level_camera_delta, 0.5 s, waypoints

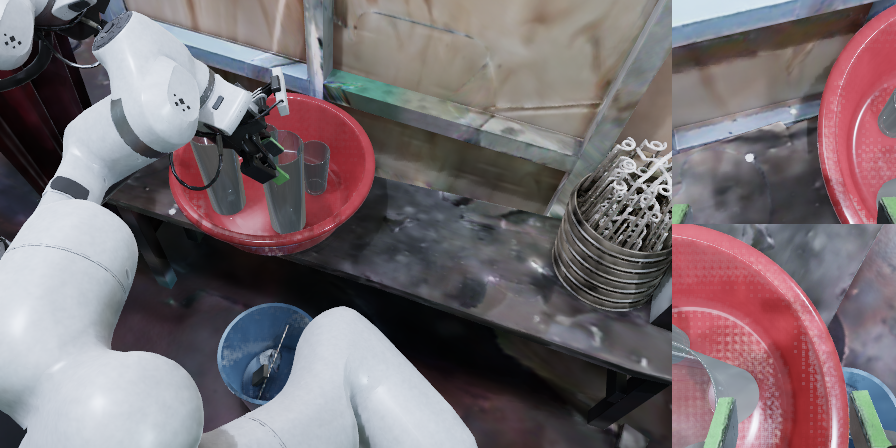R -99 674 618, 52 85 13, 19 3 -98, 54. L -393 621 876, 35 79 50, 81 1 -58, 86. Camera 982, 0 81 59, 100 0 0

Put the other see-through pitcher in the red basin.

R501471386493499518532
